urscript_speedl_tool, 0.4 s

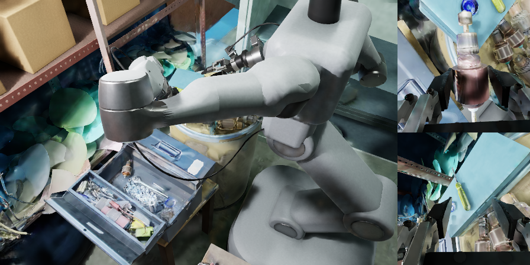R 37 800 1013, -82 55 15, 56 72 41, 55. L -84 814 833, 23 89 40, 84 -39 38, 44. Camera 1109, 0 75 66, 100 0 0

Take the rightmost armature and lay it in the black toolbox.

speedl(in_tool([0.005, 0.030, -0.005, -0.12, 0.03, -0.07]), a=5) # right
rq_move(115) # right
speedl(in_tool([-0.119, -0.078, -0.041, 0.04, -0.05, 0.25]), a=5) # left
rq_move(255) # left
